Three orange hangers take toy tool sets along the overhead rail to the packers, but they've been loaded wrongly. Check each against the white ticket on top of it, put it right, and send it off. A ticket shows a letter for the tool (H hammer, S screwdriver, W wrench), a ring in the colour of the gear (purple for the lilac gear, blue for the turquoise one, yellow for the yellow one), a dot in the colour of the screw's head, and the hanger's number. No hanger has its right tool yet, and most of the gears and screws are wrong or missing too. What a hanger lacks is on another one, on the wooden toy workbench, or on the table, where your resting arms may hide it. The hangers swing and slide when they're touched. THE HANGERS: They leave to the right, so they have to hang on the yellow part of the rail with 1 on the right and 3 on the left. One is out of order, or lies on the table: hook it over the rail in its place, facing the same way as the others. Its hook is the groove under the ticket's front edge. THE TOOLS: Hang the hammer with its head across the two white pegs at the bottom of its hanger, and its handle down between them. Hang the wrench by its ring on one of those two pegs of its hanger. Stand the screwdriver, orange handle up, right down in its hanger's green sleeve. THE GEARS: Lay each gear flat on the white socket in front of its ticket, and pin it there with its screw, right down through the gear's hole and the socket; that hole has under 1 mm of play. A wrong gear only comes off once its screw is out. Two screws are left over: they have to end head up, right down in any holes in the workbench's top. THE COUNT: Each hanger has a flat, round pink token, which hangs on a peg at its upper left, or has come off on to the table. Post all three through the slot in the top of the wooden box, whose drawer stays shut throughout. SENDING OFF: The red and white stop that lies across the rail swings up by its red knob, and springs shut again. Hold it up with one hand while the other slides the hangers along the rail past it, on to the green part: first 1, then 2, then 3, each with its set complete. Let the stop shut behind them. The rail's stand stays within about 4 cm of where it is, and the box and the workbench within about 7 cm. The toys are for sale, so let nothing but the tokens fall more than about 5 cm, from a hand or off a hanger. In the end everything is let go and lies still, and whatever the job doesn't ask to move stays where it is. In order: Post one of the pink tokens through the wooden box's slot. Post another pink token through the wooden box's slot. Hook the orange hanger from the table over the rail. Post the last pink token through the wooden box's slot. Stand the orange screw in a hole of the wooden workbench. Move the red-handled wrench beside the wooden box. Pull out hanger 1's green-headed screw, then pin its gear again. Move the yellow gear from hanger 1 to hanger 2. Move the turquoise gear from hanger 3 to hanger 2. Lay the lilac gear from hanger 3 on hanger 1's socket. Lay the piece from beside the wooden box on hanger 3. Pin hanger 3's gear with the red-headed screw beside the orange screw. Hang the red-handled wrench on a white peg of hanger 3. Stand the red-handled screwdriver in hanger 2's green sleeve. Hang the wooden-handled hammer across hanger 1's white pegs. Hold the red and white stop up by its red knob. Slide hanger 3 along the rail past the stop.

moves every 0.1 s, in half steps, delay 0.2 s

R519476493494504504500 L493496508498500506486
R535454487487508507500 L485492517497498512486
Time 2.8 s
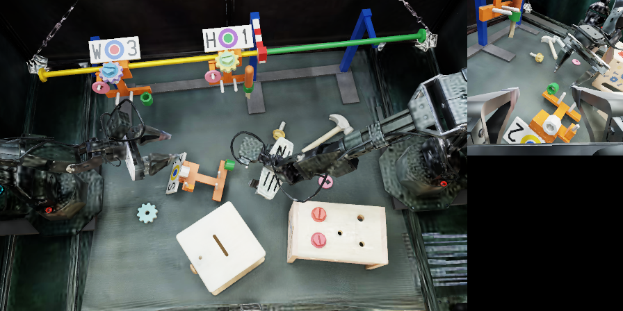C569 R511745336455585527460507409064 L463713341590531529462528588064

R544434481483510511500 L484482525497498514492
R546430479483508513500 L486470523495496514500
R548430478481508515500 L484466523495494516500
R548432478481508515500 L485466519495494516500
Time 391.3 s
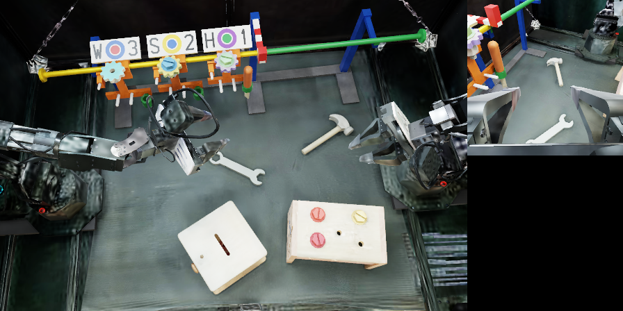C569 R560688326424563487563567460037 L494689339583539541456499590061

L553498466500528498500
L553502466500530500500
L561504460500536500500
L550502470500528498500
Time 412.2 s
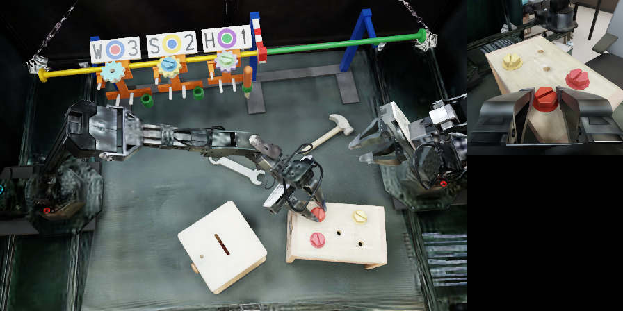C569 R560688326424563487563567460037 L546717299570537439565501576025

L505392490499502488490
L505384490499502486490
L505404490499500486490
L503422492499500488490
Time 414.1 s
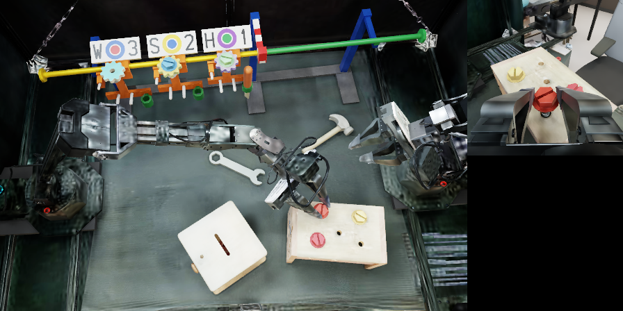C569 R560688326424563487563567460037 L546709299570537439565502576025

L501438488499502488490
L503438490499500488490
L503440488499500488490
L503438488499502488490
L501440490499502488490
L501442488499500490490
L503442488499500490490
L503438490497500488490
L501438488497502488490
L501440490497502490490
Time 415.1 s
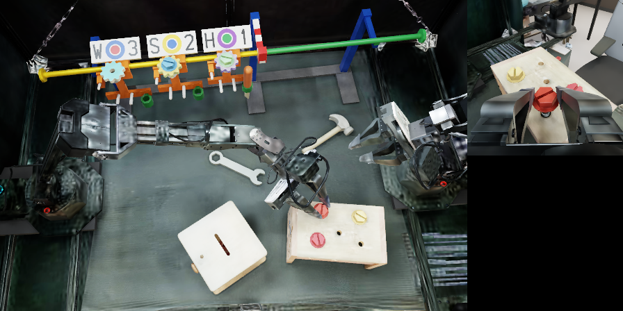C569 R560688326424563487563567460037 L546709299570538439565501576025

L503430490499500488490
L503416490499500488490
L503418490499500488490
L503426490499500488490
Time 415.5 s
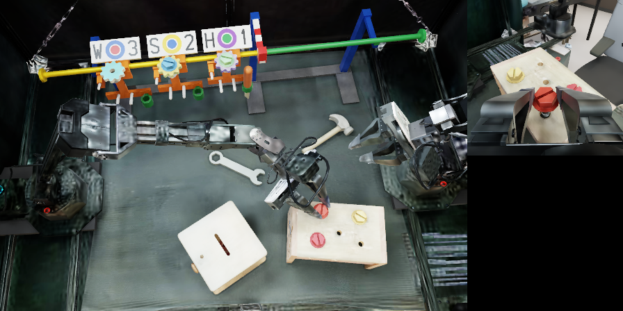C569 R560688326424563487563567460037 L546708299570538439565501576025

L501434488499502488490
L501436486497502488490
L501438490497500488490
L503436490497500488490
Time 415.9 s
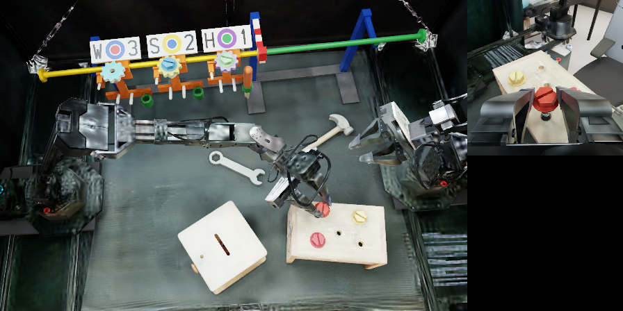C569 R560688326424563487563567460037 L546706299570538439566501576025

L501438490499500488490
L501440490499502490490
L501438490499502488490
L501438490497500488490
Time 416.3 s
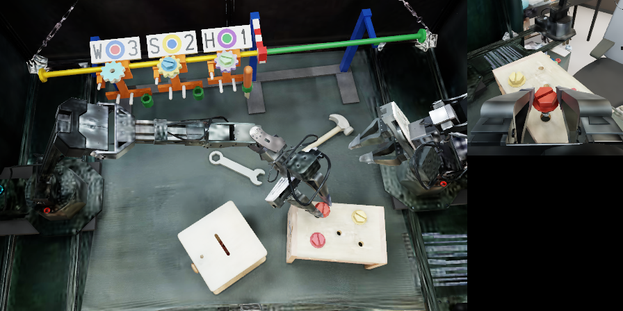C569 R560688326424563487563567460037 L546706299570538439565501576025

L501440488497500488490
L503440490499500488490
L501442490499500488490
L501442490499500490490
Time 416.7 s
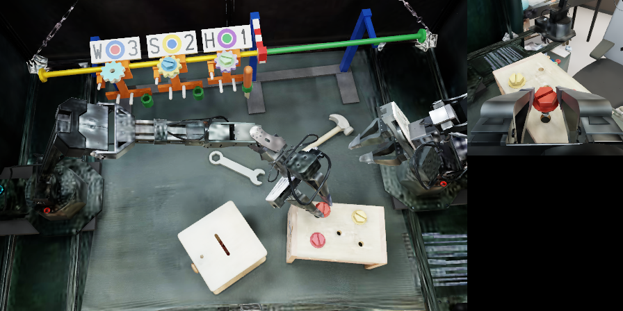C569 R560688326424563487563567460037 L547706298570537439565501576025

L499442488499502490490
L499442490499502490490
L501440488499502488490
L501440488497500488490
L501440490497500490490
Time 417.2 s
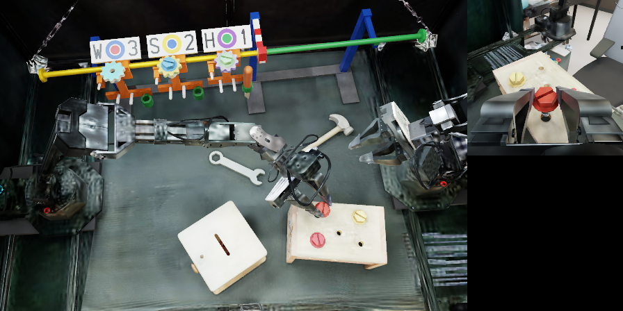C569 R560688326424563487563567460037 L546706299570538439566501575025

L501442490497500490490
L501442490499500488490
L501442490499500488490
L501444488499502490490
L499444490499500490490
L501442490497500490490
L501440490497500488490
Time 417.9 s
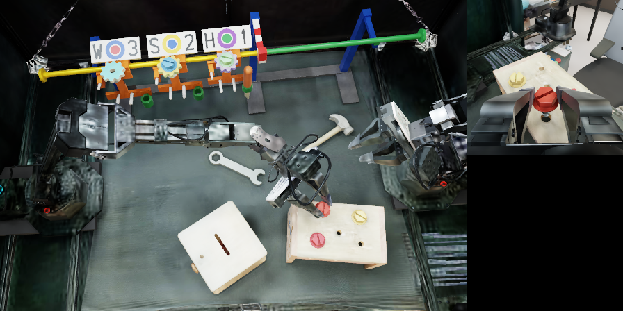C569 R560688326424563487563567460037 L547706299570538439566501576025

L486414503497500490490
L471388514497502490490
L452388530497502490490
L442404548495500492490
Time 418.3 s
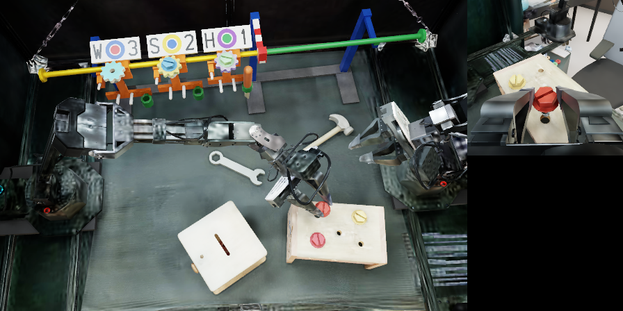C569 R560688326424563487563567460037 L545701298569537438566501575025

L438418557495498492490
L453436539496498494490
L451438534497500492490
L443438534497500492490
